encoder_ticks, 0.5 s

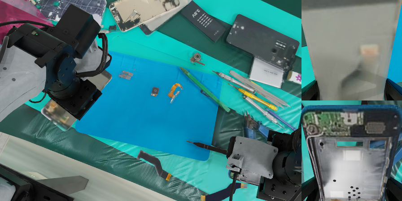R joints 7 88 62 -65 0 -92, 250 -200 83, -2 0 -100, 99 16 -2, 73. L joints -5 86 53 -59 0 9, 229 210 51, -4 0 -100, -24 -97 1, 70. Camera 154 13 750, 18 7 -98, 40 -91 1
2129,3048,2753,1307,2048,1000,73,1992,3029,2650,1376,2050,2152,70

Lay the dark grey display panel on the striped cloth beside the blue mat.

2129,3048,2753,1307,2048,1000,69,2147,3005,2572,1447,2045,2147,66
